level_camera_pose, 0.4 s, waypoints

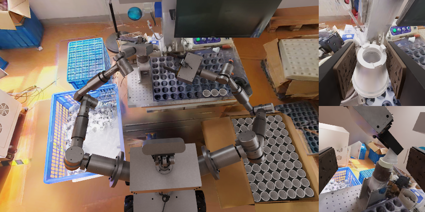R 36 770 671, -90 1 43, 42 -24 88, 74. L -86 789 817, 38 51 77, 93 -21 -31, 30. Camera 1114, -2 89 46, 100 2 0
R509692418410501543542476588074 L479697454538551577593479469030

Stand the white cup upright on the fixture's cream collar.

R509692418410501543542475588074 L470696461526550582595500470019
